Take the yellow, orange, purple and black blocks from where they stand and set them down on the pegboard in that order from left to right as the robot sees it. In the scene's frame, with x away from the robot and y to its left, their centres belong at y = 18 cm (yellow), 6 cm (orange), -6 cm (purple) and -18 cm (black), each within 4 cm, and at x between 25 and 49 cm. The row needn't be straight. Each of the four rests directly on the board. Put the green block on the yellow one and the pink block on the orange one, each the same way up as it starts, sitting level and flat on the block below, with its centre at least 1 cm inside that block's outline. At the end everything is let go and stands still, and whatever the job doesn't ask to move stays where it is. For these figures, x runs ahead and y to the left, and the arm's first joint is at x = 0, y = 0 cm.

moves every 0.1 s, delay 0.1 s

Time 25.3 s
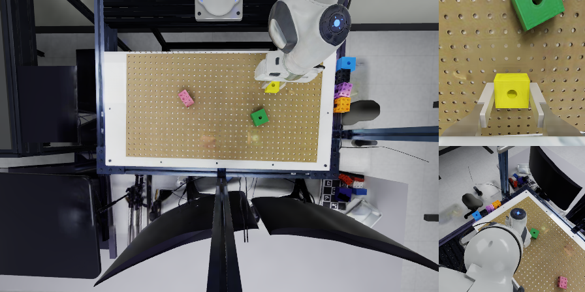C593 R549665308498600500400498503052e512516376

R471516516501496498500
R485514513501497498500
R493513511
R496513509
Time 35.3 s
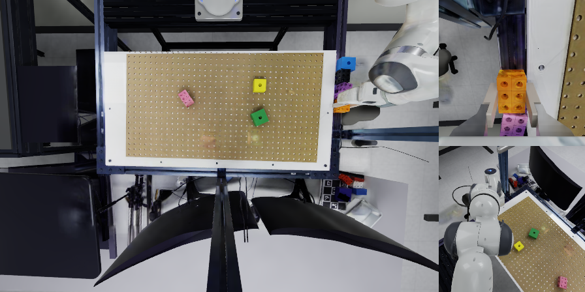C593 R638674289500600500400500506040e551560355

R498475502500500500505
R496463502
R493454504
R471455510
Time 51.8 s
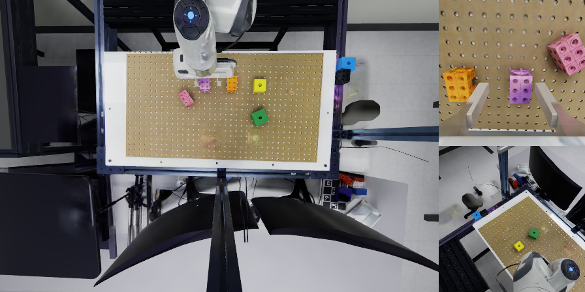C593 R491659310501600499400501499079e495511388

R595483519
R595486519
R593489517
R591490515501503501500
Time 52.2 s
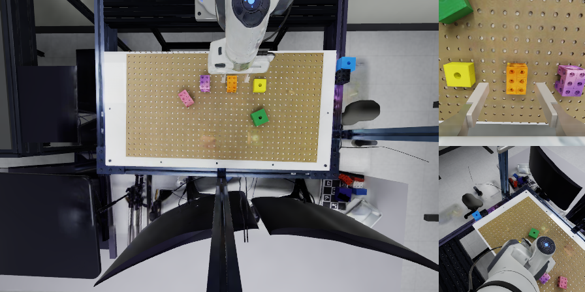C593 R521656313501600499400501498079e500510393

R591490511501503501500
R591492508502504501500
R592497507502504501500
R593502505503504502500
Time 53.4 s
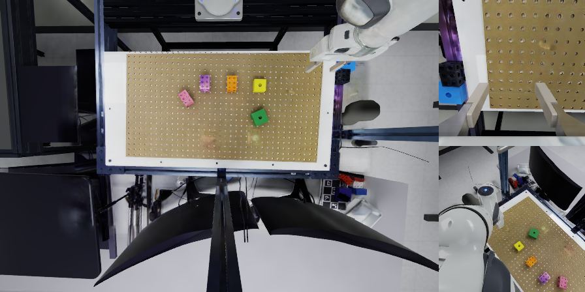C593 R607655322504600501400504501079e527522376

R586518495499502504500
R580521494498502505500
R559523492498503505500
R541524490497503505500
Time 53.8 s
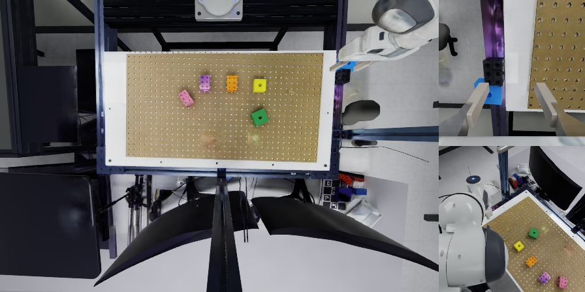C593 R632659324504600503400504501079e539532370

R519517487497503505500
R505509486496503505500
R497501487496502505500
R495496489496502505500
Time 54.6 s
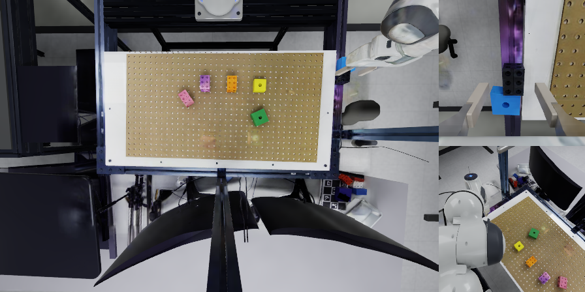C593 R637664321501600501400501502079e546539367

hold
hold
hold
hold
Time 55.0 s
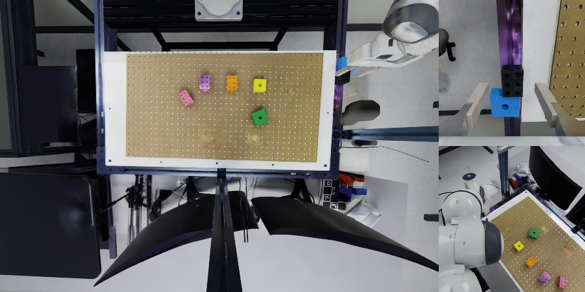C593 R637664321500600500400500503079e546539367

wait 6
R499508501
R499516501
R500522501
R501525500
R503525499
R505523498
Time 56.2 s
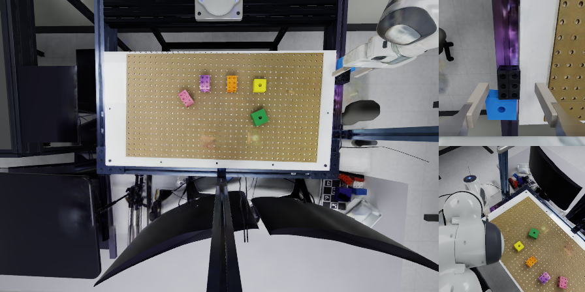C593 R636668321499600500400499502079e547540367

R506519498
R506516498
R507512497500501499495
R507510497500501499495
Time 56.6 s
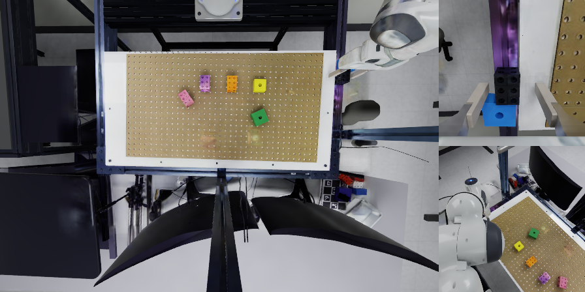C593 R635671322499600500400499502077e547542366

R507508497500501499490
R508508497500501499490
R508508497500500499490
R508507497500500499490
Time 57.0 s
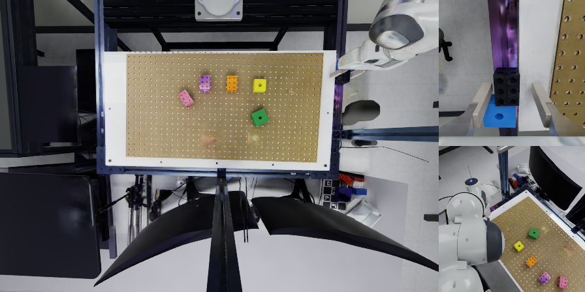C593 R635672321499600500400499503064e548542366

R506506497500500499490
R504504498500500500490
R502501499500500500490
R501499500500500500490
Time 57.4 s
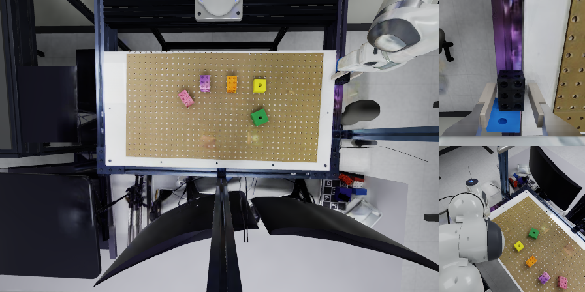C593 R637674321500600500400500503048e549544365

R500497501500500500490
R498497501500500500490
R498498501500500500490
R498498501500500500490
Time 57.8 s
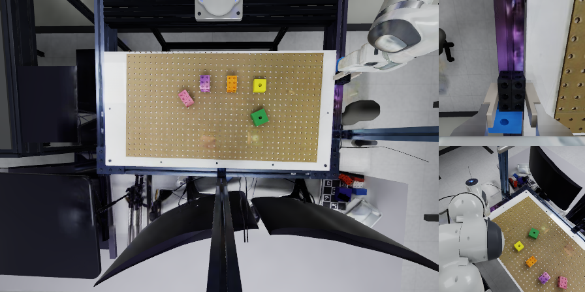C593 R638674321500600500400500503039e549544365

R498498501500500500495
R498498501500500500495
R497498501500500500495
R497498501500500500505
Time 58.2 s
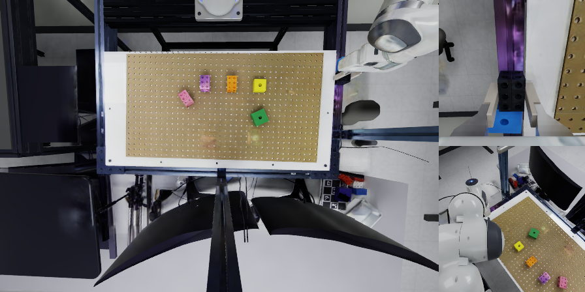C593 R638674321500600500400500503039e549544365

R497498501
R498498501
R497498501
R497498501
R498499501
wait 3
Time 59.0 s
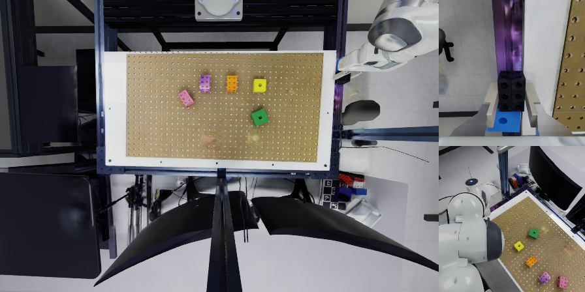C593 R637673321500600500400500503039e549543365

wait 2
R500489500
R500478500
R494469500
R487463502
R462465504
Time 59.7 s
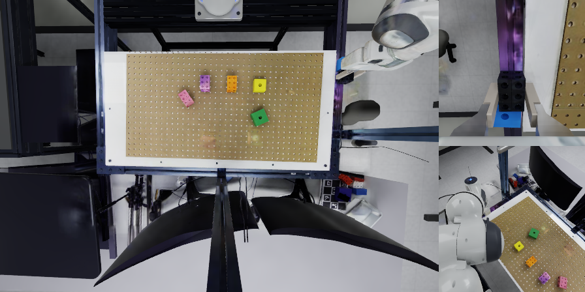C593 R637667319501600498400501503039e546540367

R440468507
R419474509503499501500
R407478510503498500500
R402481511502497499500
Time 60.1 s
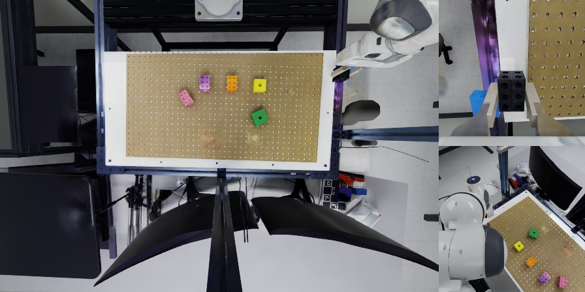C593 R619660319499600499400499505039e536529371

R401484512502497499500
R403485513501497499500
R405486512501497498500
R407487511501497498500
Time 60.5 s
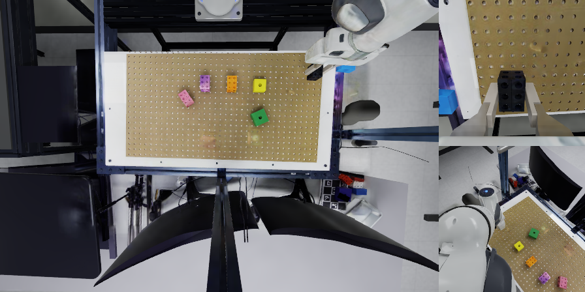C593 R589657320498600500400498504039e521518379

R408488509500497498500
R408489507500497498500
R409489506499497498500
R409489505499497498500
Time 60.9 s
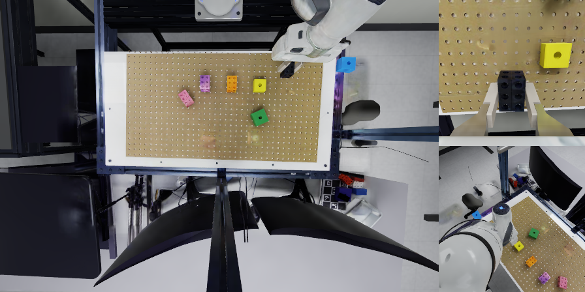C593 R560656322498600501400498503039e510512389

R410490505499497498500
R411490504499497498500
R412491503499497498500
R412492502498497498500
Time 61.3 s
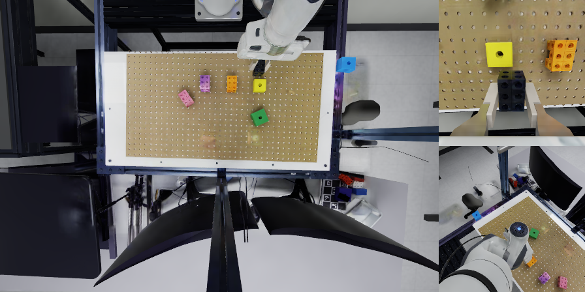C593 R531655324499600502400498503039e501509399

R412493501498497498500
R410494499498496499500
R409494499498496500500
R409495497498496500500
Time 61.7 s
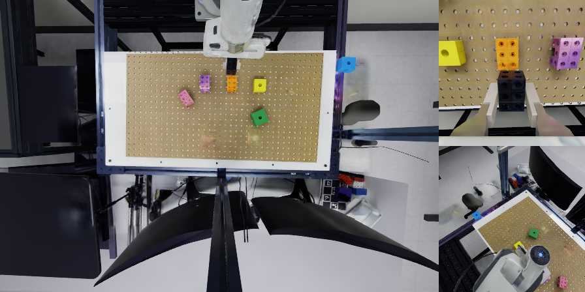C593 R503655325500600502400500503039e494509405

R408497497498496500500
R408499496498496500500
R407502496498496501500
R411506494499496501500
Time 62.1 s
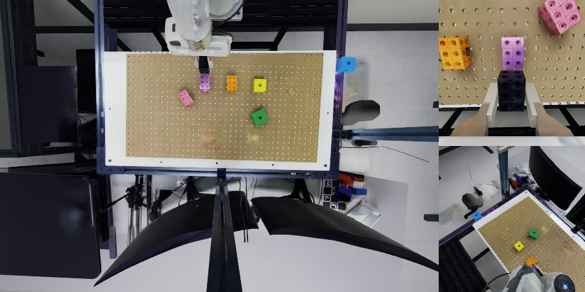C593 R476655327502600500400502503039e490509407

R415510491500496502500
R433517489501496503500
R449523488502496503500
R469531488503496502500
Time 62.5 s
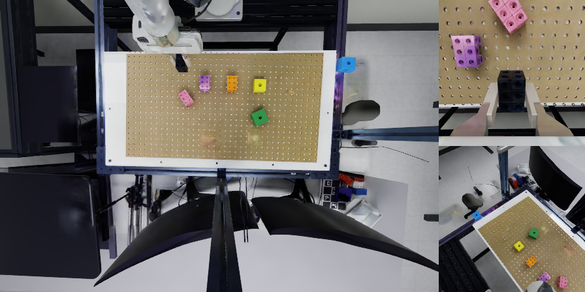C593 R457657328502600498400502502039e487509402

R481536488503497502500
R487533488502497502500
R490529488502497502500
R492522487502496502500
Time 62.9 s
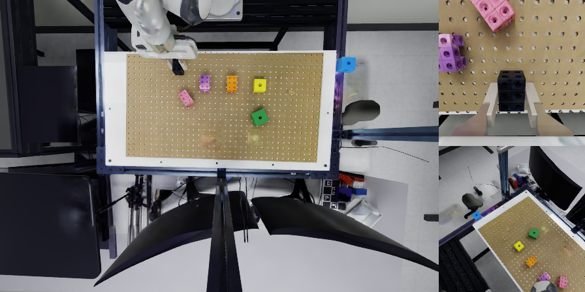C593 R454666328501600499400501503039e486511390

R493517487501496501500
R494512486500497501500
R494510487500497501500
R493508488500497501540
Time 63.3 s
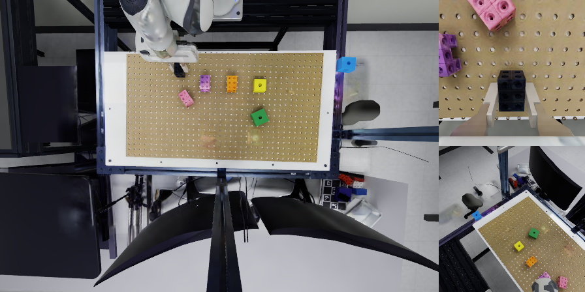C593 R454670328501600500400501502039e487513384

R493506489500497501540
R492505489500497501528
R492504490500497501508
R493504490
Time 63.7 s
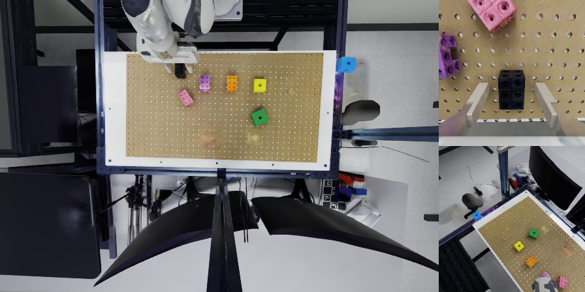C593 R454670328501600500400501502079e487513383

R493504490
R493504491
R495504494
R497503497
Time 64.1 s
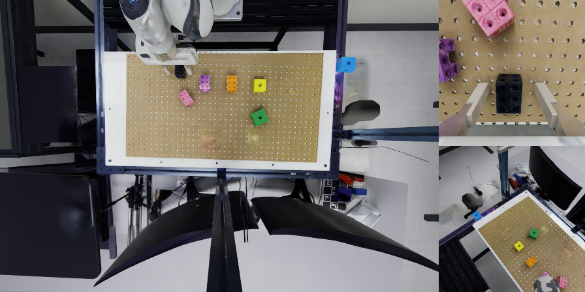C593 R452671325500600499400500499079e487514381

hold
hold
R501498501
R501497501
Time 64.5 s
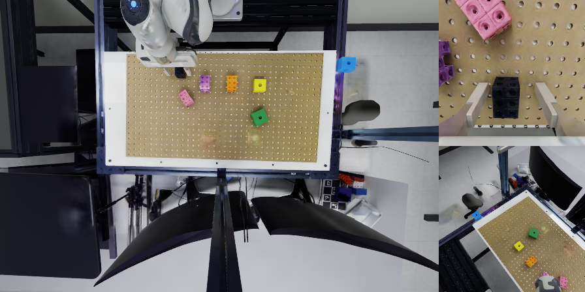C593 R452672325500600500400500499079e487514380

R501497501
R501497501
R502497501
R502497501
R502497501
R502497501
R502486501
R502475501
R512461497500498499500
R523450494501497499500
R547450483501495499500
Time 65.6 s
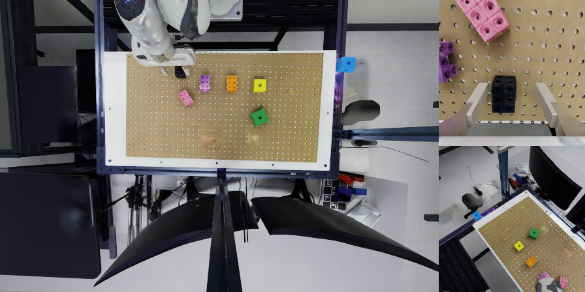C593 R452664323499600500400499496079e487512387

R565453474500494499500
R579465467501493500500
R584477464502492501500
R583489462503491502500
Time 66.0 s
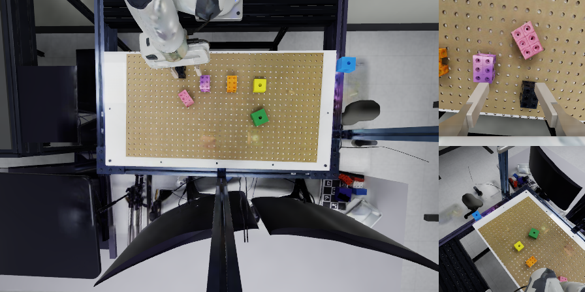C593 R473651314502600497401501487079e490509399

R580496459503492502500
R579502456503493502500
R578508453504493502500
R579515451505493502500
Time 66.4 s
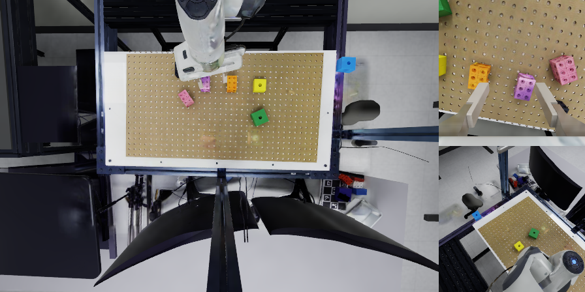C593 R497647303502600495403501476079e495510395

R580520450505493502500
R580525449505493502500
R581529449505493502500
R575534453505494502500
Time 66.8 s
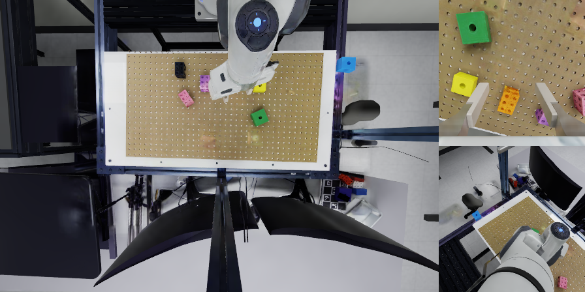C593 R521649290502600496406501465079e502513383

R569537456505495502500
R551538466504497502500
R535538475504499502500
R518530485504501502500
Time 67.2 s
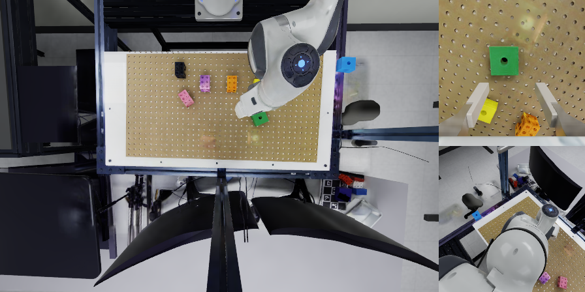C593 R539656280502600498409501458079e510519370

R509521491503502502500
R505513494502503502500
R504509497502503502500
R504508498502503502500
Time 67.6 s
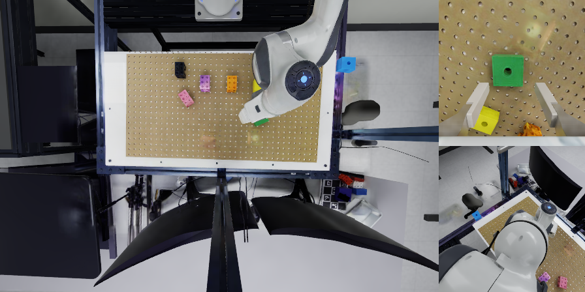C593 R540659278502600498409501458079e512522366

R504509499502503502500
R503509499502502502500
R502509498
R500506498
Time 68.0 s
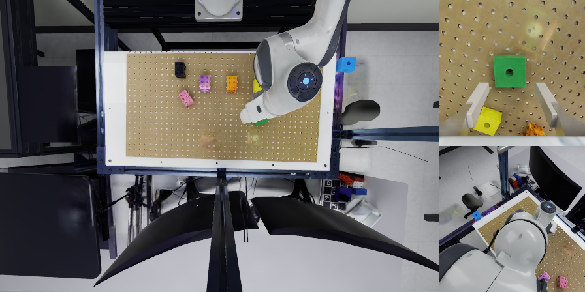C593 R542661278501600500408501460079e513522365

R498503498
R497500498
R497498499
R497497500
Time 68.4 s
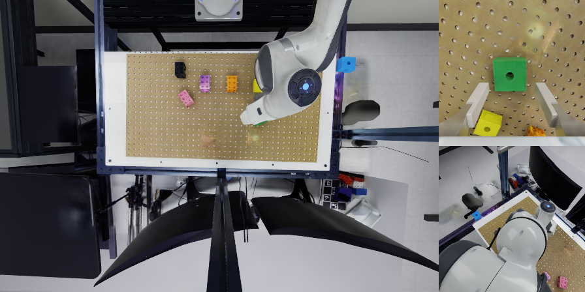C593 R541662277500600500408500460079e513524363

R498497501
R499498502
R500498502
R500498502
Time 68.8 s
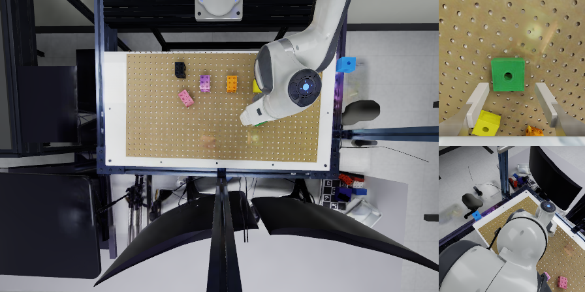C593 R541662277500600500408500460079e513524363

R500498503
R500498502
R500498502
R504500498
R508502494
R508507493
R508512492
R506518492
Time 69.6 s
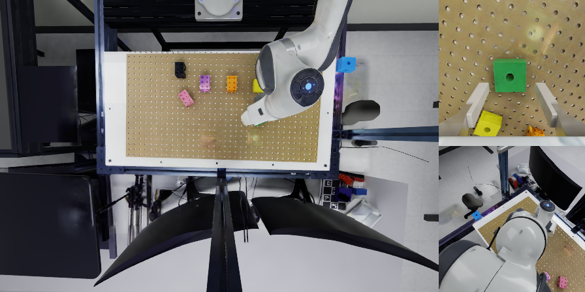C593 R542662277500600500408500460079e514524363

R504524493
R504526492
R504527491
R505524491
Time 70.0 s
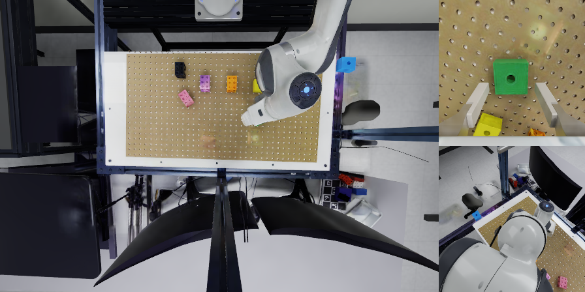C593 R542666277499600501408500460079e515526361

R505522491
R505518491
R505516491
R505513491
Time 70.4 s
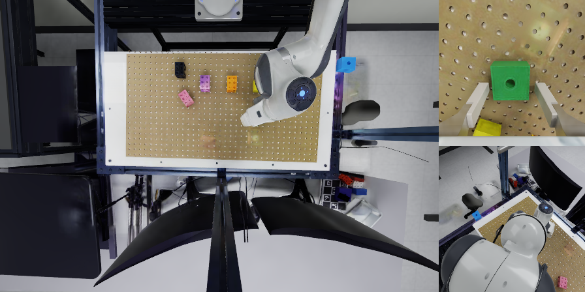C593 R542670277499600502408499460079e516527359

R505511491
R505510492498499498495
R505509492498499498495
R504508494499499499490
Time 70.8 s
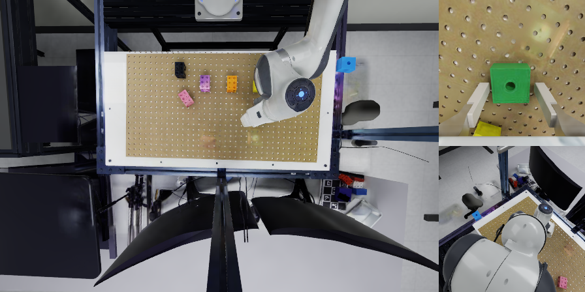C593 R543671276499600500409499459075e516528358

R502507495500500499490
R500504497500500499490
R499501498500500499490
R499498500500500499490
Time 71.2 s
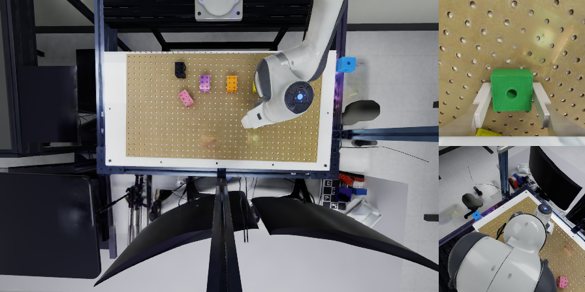C593 R544673275500600500409500460061e516530356

R500497501500499500490
R500497502500499500495
R501497502500499500495
R500488502500500500495
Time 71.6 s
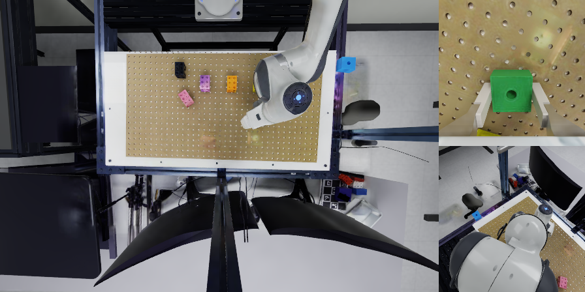C593 R543673275500600500408500460061e516530356

R500479503500501500505
R500467520500507500500
R499457538501514500500
R498455566502521500500
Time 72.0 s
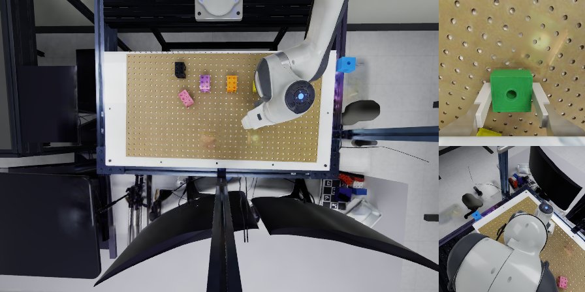C593 R544668275501600499407500463061e515527361

R496457588502526500500
R494468595501526500500
R492478594501525500500
R492490575500520500500
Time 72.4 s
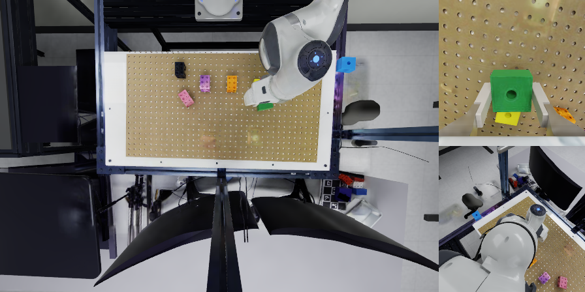C593 R545659296500600501401500486061e512518374

R492500557499516500500
R492507536499512500500
R494510521499509501500
R495510511499507501500
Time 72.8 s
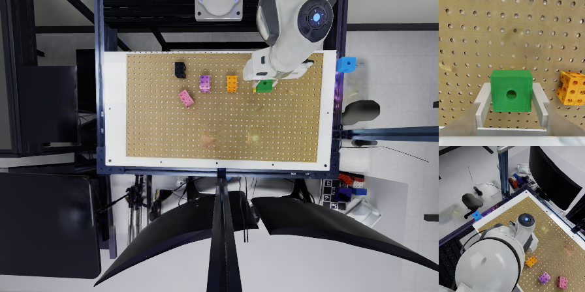C593 R544661310501600501400501498061e509514382

R497509506499505501500
R498508504499503501500
R498509503
R499508503
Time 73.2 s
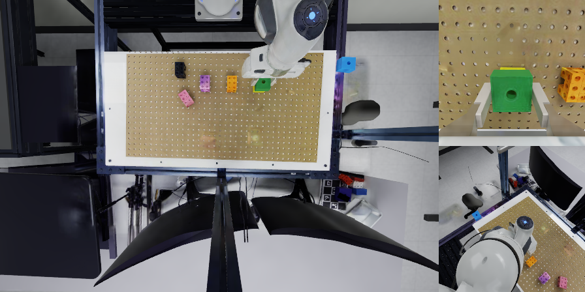C593 R543662310501600500400501500061e510514382

R499506503
R499504503
R499503503
R499503503
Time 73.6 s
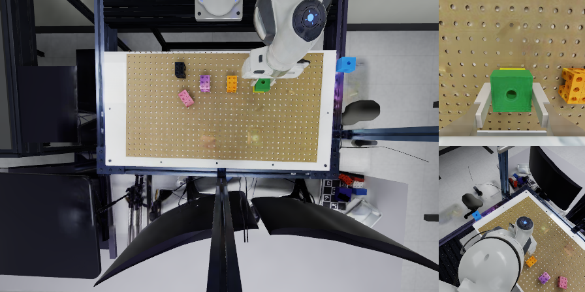C593 R543663310501600500400501500061e510514381

R499503503
R499503503
R498502503
R498501502
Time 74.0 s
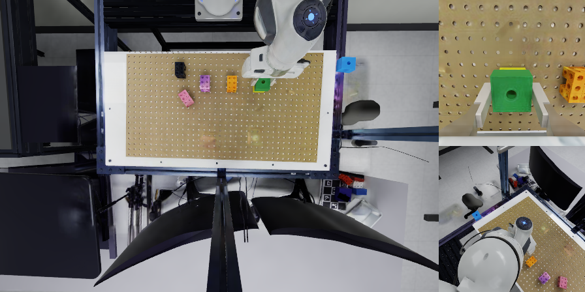C593 R544664311500600500400500501061e510514381

hold
hold
hold
hold
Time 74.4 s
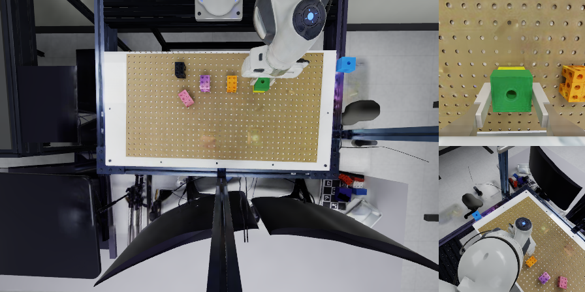C593 R543664311500600500400500501061e510514381

hold
R500502499
R500504499
R500504500
R500505500
R500504500501500500519
R500503500501500500519
R500502500500500500512
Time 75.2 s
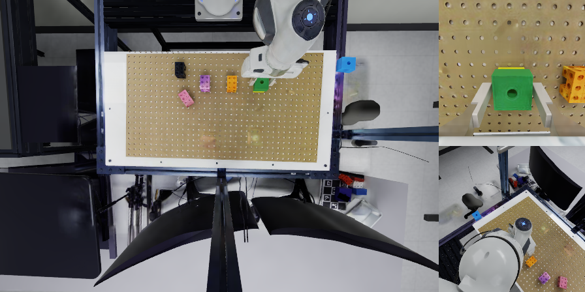C593 R543665311500600500400500501078e511514381

hold
hold
hold
hold
hold
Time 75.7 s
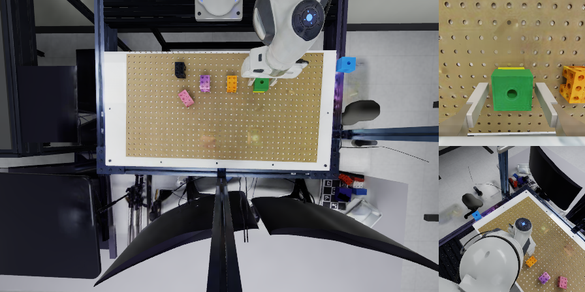C593 R543665311500600500400500501079e511514380

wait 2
R501487499
R501475499
R498464499500499500500
R494455500501498500500
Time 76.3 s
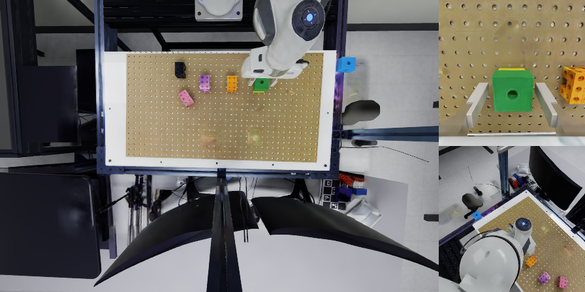C593 R543663310500600499400500501079e510514382

R471455498501494500500
R449458495501489500500
R423468492501484500500
R407476492501481500500
